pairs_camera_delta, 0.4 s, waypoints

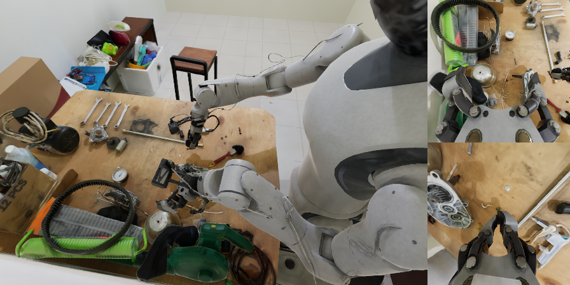R -103 21 916, -27 87 41, -29 -48 83, 4. L -141 137 616, -80 16 57, 24 -80 55, 120. Camera 812, 0 -57 -82

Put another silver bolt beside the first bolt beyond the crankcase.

R: position x=-97 y=+63 z=-43 rotation rx=-7.3 ry=+12.5 rz=+12.0 grip=-4 | L: position x=+0 y=+0 z=+0 grip=+1
